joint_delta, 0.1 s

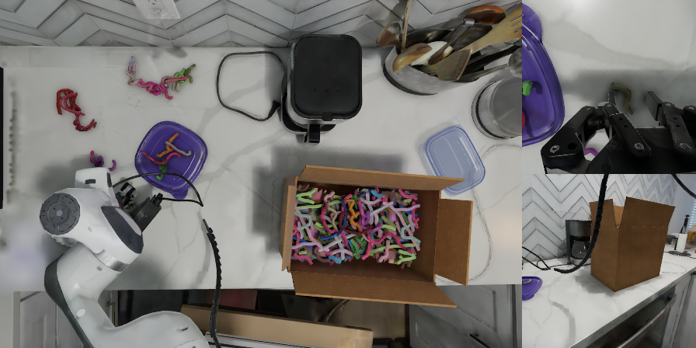R joints 24 24 24 -104 -9 127 -8, 438 470 14, -2 2 -100, -86 51 3, 44. Camera 542 154 967, 3 -2 -100, 15 -99 3

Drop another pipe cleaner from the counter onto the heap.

R515505490506478495522501
